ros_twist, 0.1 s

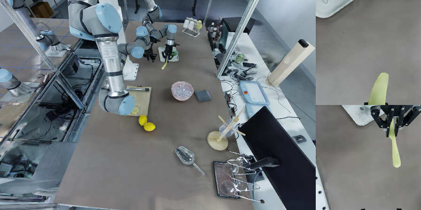R 297 -153 275, 13 32 -94, 92 -39 -1, 44. L 437 27 136, -9 -24 -97, 93 -37 0, 23. Camera 418 -1145 1008, -3 58 -81, 100 7 1

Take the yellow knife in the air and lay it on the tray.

right_twist: {linear: {x: 0.001, y: 0.000, z: 0.003}, angular: {x: 0.00, y: 0.00, z: 0.00}}
right_gripper: {position: 0.044}
left_twist: {linear: {x: 0.000, y: 0.000, z: 0.000}, angular: {x: 0.00, y: 0.00, z: 0.00}}
left_gripper: {position: 0.000}
